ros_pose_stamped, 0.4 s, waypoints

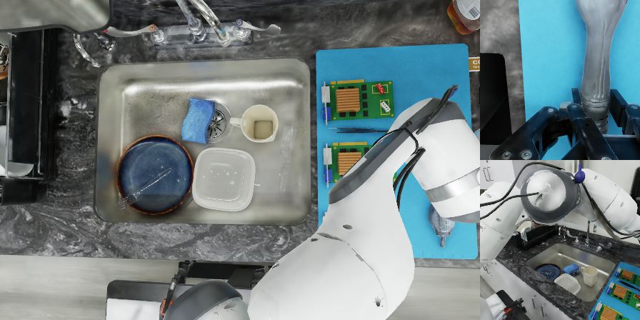R 502 -500 29, -1 0 -100, -2 100 0, 34. Camera 444 -185 865, 8 13 -99, 2 -99 -13
pose: {position: {x: 0.5019, y: -0.4996, z: 0.0287}, orientation: {x: 0.012, y: -1.000, z: 0.000, w: 0.004}}
gripper: {position: 0.0342}

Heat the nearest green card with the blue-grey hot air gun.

pose: {position: {x: 0.5023, y: -0.4967, z: 0.0297}, orientation: {x: 0.013, y: -1.000, z: 0.000, w: 0.003}}
gripper: {position: 0.0577}
